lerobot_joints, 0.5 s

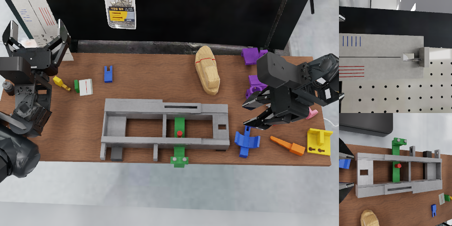R joints -64 -52 83 -86 -30 16 57, 487 -185 217, -1 58 -82, 100 3 0, 36. L joints -40 30 -74 -48 55 -50 30, 657 290 287, 97 8 25, 7 -100 2, 96. Camera 144 -27 936, 42 2 -91, 5 -100 0
{"right_j1.pos": -63.8, "right_j2.pos": -52.0, "right_j3.pos": 82.7, "right_j4.pos": -86.2, "right_j5.pos": -29.8, "right_j6.pos": 16.0, "right_j7.pos": 57.1, "right_grip.pos": 33, "left_j1.pos": -40.1, "left_j2.pos": 30.4, "left_j3.pos": -73.8, "left_j4.pos": -47.7, "left_j5.pos": 55.1, "left_j6.pos": -49.9, "left_j7.pos": 29.7, "left_grip.pos": 90}

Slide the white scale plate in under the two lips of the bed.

{"right_j1.pos": -63.8, "right_j2.pos": -52.0, "right_j3.pos": 82.7, "right_j4.pos": -86.2, "right_j5.pos": -29.8, "right_j6.pos": 16.0, "right_j7.pos": 57.1, "right_grip.pos": 34, "left_j1.pos": -41.3, "left_j2.pos": 26.8, "left_j3.pos": -72.4, "left_j4.pos": -41.2, "left_j5.pos": 56.9, "left_j6.pos": -50.8, "left_j7.pos": 25.4, "left_grip.pos": 87}
